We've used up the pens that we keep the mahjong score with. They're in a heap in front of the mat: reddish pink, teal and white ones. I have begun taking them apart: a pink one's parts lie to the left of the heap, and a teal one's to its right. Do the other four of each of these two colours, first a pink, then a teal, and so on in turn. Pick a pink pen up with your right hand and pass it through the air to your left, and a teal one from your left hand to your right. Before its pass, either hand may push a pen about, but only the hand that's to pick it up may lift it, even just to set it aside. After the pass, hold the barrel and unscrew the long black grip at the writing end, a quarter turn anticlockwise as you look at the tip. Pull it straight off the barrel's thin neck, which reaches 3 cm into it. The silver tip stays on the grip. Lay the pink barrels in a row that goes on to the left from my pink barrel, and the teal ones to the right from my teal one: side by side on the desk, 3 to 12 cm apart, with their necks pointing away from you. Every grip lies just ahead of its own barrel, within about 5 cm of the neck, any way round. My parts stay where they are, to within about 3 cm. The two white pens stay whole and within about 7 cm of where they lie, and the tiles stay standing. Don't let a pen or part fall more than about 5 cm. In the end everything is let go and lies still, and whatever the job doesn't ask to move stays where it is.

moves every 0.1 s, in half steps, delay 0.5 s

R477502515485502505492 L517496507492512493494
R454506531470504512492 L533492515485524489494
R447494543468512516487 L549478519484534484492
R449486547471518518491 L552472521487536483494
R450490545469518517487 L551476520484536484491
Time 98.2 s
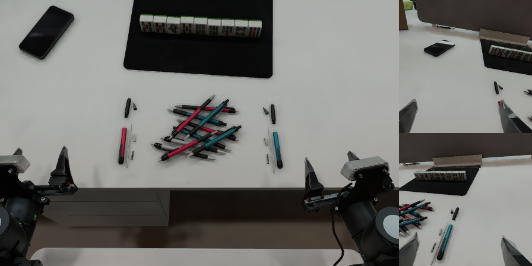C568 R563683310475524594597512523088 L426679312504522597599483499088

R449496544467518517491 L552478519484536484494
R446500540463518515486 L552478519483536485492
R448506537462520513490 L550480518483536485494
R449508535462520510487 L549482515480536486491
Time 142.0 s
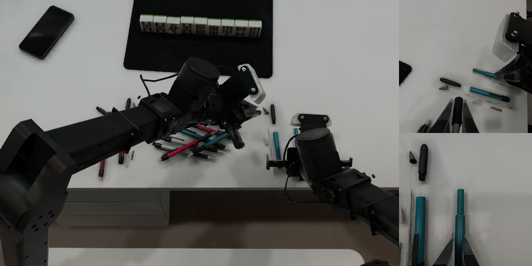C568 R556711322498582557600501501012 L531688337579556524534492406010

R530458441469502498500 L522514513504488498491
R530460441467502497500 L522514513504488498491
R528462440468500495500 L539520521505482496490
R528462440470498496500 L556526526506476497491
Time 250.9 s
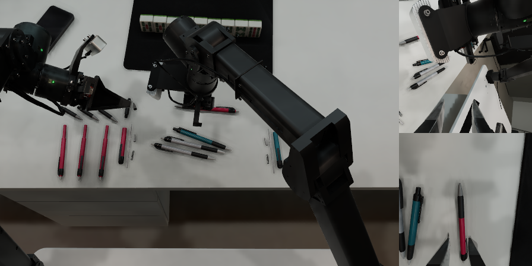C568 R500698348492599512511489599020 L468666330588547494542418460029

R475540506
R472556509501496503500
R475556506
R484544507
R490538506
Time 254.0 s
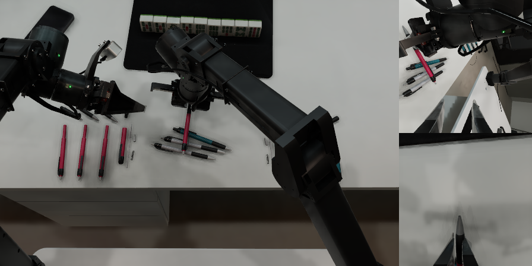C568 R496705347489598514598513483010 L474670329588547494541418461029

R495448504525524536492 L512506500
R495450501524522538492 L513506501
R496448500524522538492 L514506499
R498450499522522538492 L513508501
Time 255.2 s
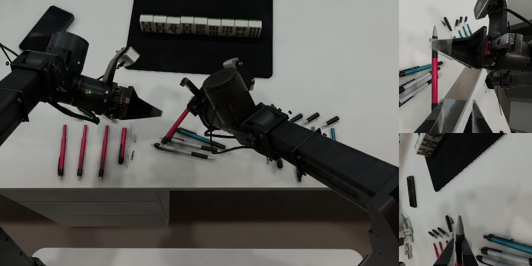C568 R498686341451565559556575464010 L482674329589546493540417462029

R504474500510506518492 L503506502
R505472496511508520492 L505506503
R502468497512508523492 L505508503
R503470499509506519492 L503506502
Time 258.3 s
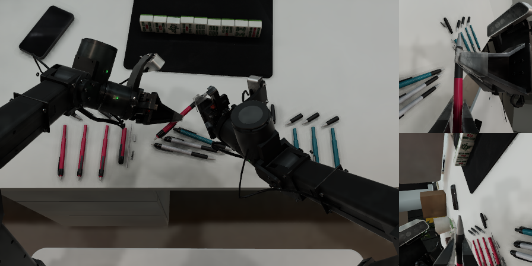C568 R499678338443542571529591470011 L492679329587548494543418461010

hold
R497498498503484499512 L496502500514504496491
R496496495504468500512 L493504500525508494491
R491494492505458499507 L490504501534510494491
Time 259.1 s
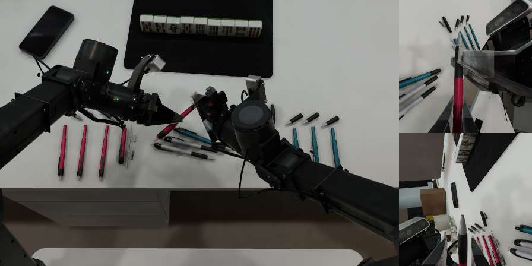C568 R499678338435540565531591474033 L491680328588547494540421454010

R491502481499452490500 L490500501542512492491
R490502478497454489500 L489500503542514492491
R491504476497454489500 L489500503542514492491
R492504474495454488500 L490502501544514493491
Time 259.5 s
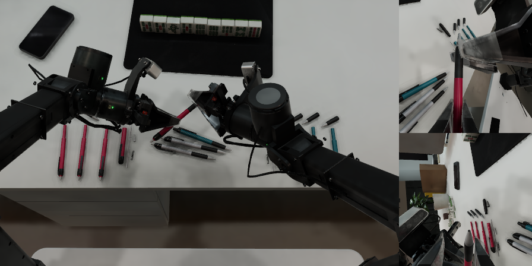C568 R498676337423540550537592485033 L490681328589545498534430437010

R493506473494454487500 L490504501544514493491
R494506471490456485500 L490500501544514493491
R495506469490458485500 L490500501544514493491
R499506474492470490500 L493498500529508494491
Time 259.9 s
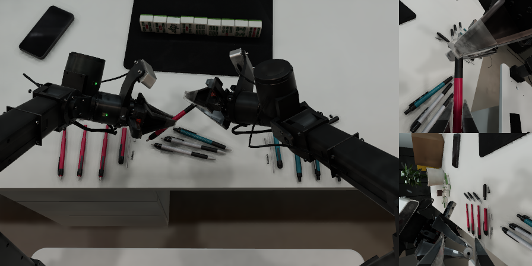C568 R496675336415544528545589495033 L488681328591541500525446420010

R500506472489472491500 L493498500529508494491
R497502473487470490500 L490500501532510493491
R496500475491474492500 L493500500528508496491
R500502477492484498500 L497500501515504497491
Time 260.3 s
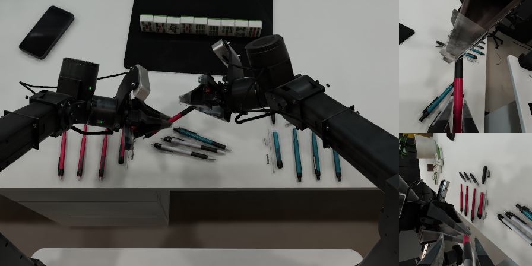C568 R494675333415553505553585505033 L486683328593537502516466407010

R500500484495492501500 L498500499505502499491
R500498488495496501500 L500500500
R499496490496496502500
R499498490496496502500
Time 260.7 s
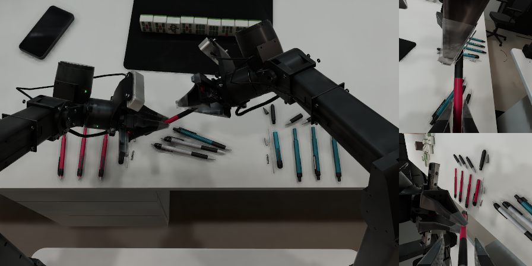C568 R493675331419558491558581510033 L485682328594534503510482402010

R500498493
R500498496
hold
hold
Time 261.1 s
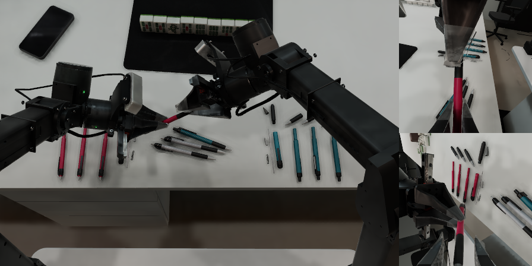C568 R494675330420559488558581510033 L485682328594533503509484402010

hold
R500498500499500502482
R503498499498498503482
R503498499499500502474
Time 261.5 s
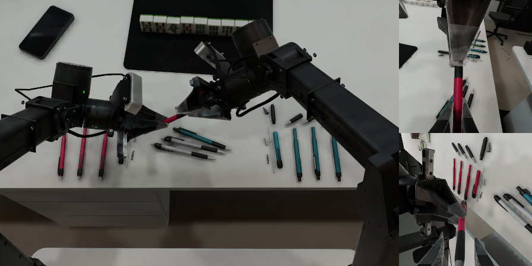C568 R493675329420558486557581510033 L485682328594533503509485402010

R501500498497500501484
R500500500500500500492
R501500498500500500492
R501500498500500500492
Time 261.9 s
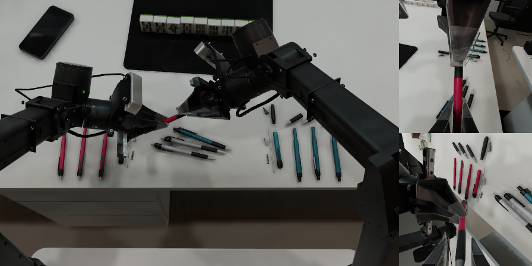C568 R494675329419557486556582510013 L485682328594533503509485402010

R498500499537474508492
R498500499575448514492
R498500499601430518492
R500500500609426520492
R500500500609424520492
R500498500609424520492
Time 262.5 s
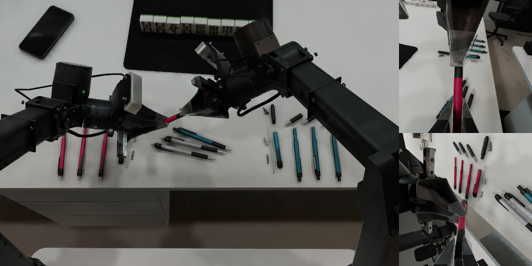C568 R494675329419557486555582517009 L485682328594533503508485402010

R500498500611424521492
R498500499611426521492
R515488502572452512492
R532476505534478506492
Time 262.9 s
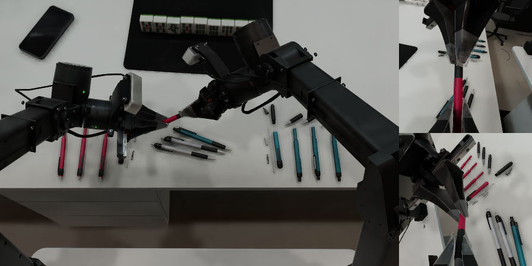C568 R494676329419557485524555580009 L485682328594533503509485402010

R553460508509494501492
R567452509
R544468505
R516484496
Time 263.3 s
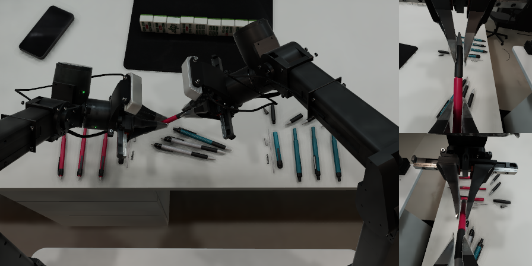C568 R494676329419556485481499598010 L485683328594533503508485402010

R498496492
R499496495
R499496497
R499496497
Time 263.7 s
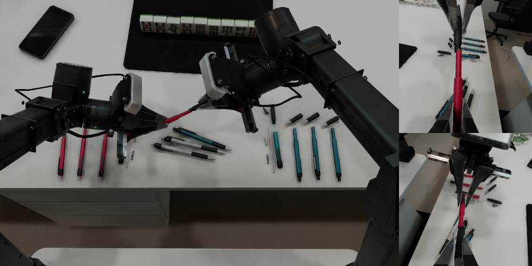C568 R505669332419557487480495598010 L485683328594533503508484402010

R499496497
R501496498
hold
hold
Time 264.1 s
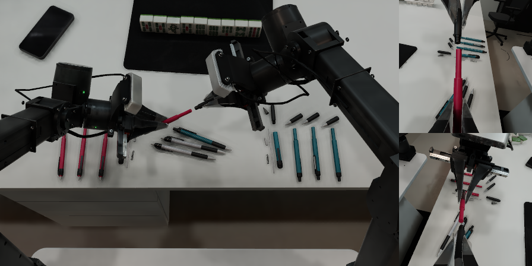C568 R505669331419557485479495598010 L485683328594533503508484402010

hold
hold
R482504503500504500492 L476506497494488510491
R465510505500508500492 L453514498488476521491
R454516508500512500492 L438520496482470527491
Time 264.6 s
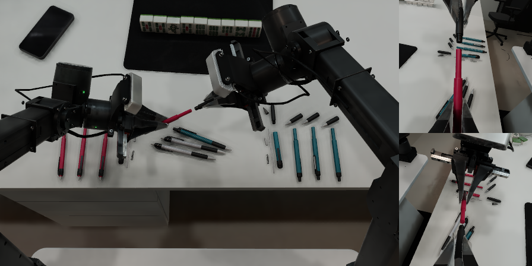C568 R504668331419557485479495598010 L484683328594534504509484402010

R453522512501516498492 L436524495480468526491
R456520516501516498492 L437524493479466525491
R455518518501516498492 L437522493480466523491
R455518518500516500492 L437522493482464522491
R456524516500516500492 L437524493482464522491
R454526515498516499492 L436524495483462520491
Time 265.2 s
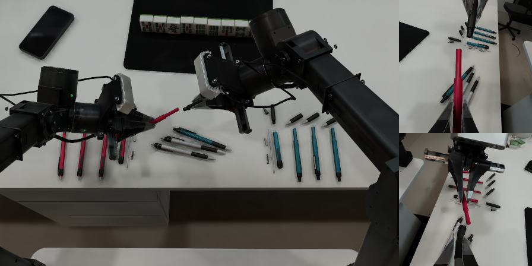C568 R497670331418555489483495598010 L475685328587546515527480406010

R453526517499518497492 L437522493483462520491
R455526518501518498492 L435522492486460520491
R454524519500518500492 L434522494487460518491
R454524519500518500492 L434522494487460518491
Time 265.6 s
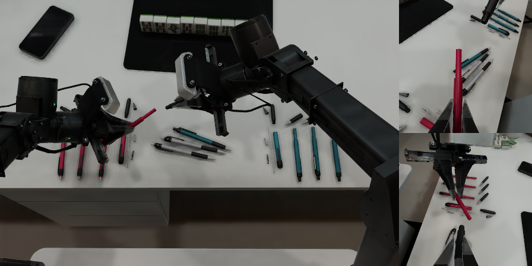C568 R487672332416554495491495599010 L462688327573562529553476418010

R455524518500518500492 L436522495490460517491
R455522518500516500492 L434522494491458516491
R454522519502518501492 L434522494493456517491
R454520519502518501492 L434518498495456516491
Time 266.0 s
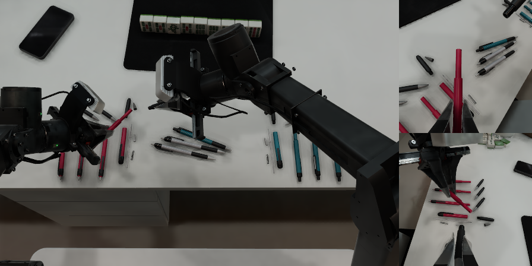C568 R480675334416554501498495600010 L452691326559571539571478433010

R451514520502518504492 L432518497498456515491
R453514521501518503492 L432518497500456516491
R453516521501518503492 L432518497500456516491
R453516521502518504492 L433518500503456515491
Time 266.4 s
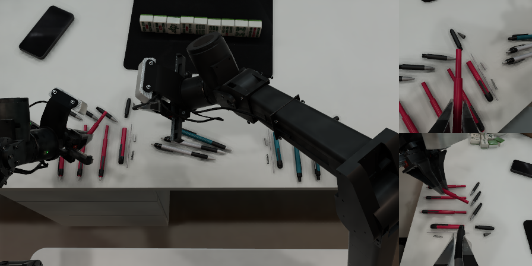C568 R470679335416554507506496600010 L439695325537580548589484457010

R453516521502518504492 L436520499505456515491
R457512519503516502492 L434532498506468510491
R461510519503516502492 L431542499503480506491
R469508517502514504492 L440542500502488504491
